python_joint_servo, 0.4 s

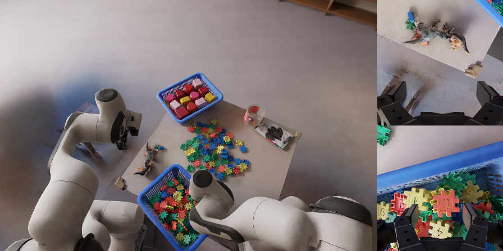R joints 38 -24 36 -171 27 148 61, 125 -25 115, 0 0 -100, -85 -53 0, 55. L joints 0 -41 -1 -153 1 113 46, 333 306 309, 2 2 -100, -100 4 -2, 85. Camera -119 24 1217, 51 1 -86, 4 -100 1
right.servo_j([0.669, -0.425, 0.623, -2.985, 0.471, 2.584, 1.069])
right.gripper.move(0.055)
left.servo_j([-0.006, -0.718, -0.009, -2.674, 0.009, 1.972, 0.804])
left.gripper.move(0.085)

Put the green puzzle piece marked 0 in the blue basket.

right.servo_j([0.548, -0.279, 0.357, -2.734, 0.290, 2.449, 0.578])
